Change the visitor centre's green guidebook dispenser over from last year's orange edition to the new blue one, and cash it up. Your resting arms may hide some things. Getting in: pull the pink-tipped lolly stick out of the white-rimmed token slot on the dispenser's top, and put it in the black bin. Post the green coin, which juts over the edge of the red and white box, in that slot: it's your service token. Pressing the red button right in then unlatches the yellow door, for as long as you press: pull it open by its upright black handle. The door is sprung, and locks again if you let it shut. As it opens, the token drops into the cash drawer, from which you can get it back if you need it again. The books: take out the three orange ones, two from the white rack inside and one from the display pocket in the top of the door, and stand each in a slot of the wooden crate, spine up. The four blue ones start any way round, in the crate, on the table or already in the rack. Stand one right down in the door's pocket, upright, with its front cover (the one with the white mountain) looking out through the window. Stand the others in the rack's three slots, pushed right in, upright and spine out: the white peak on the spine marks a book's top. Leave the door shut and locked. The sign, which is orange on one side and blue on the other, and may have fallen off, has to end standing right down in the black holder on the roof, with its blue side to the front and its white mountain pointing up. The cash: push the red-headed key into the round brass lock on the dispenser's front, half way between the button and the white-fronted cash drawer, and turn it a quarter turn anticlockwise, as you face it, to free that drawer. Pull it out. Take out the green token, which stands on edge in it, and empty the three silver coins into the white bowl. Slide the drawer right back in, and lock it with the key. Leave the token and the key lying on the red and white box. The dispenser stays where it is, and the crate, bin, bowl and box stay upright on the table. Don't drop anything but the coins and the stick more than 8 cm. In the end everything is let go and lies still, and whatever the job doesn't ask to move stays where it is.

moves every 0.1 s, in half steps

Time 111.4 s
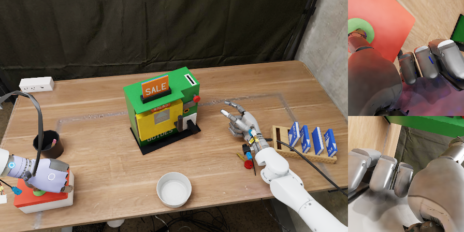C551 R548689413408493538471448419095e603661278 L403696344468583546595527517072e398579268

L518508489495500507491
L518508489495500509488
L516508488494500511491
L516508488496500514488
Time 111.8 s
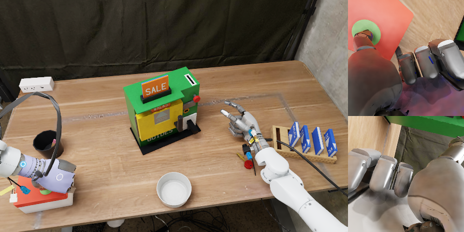C551 R548689413408493538471448419095e603661278 L406696344462581545592534517052e399577268

L516508488496500514492e500500500
L516508488494500515489
L516508490493500517493
L515508492495502519491
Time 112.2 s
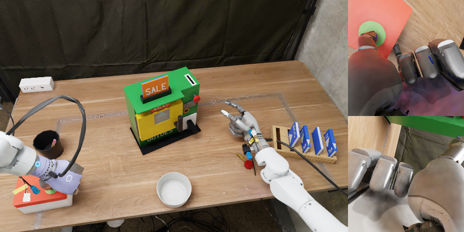C551 R548689413408493538471448419095e603661278 L408697343452577543587546516035e399576270

L515508492495502521494
L515508492492502523493
L515508492492502525495
L511506494496502514500
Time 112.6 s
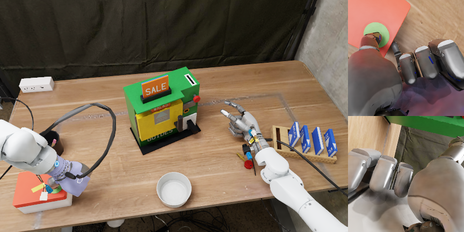C551 R548689413408493538471448419095e603661278 L409698343440569541579560514025e402573275

L509506493
L503506494
L503504494
L503504494
L503504494
L503504494
L503504494
L503504494
L503504494
L503504496
L503504496
L503504496
L504504501496498512500
L505502505494498523500
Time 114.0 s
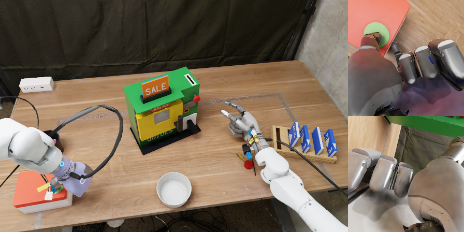C551 R548689413408493538471448419095e603661278 L410698343436566539575565514025e404573279

L508504503493500531492
L510504503493502535492
L512504502492502537495
L512504502492502537500
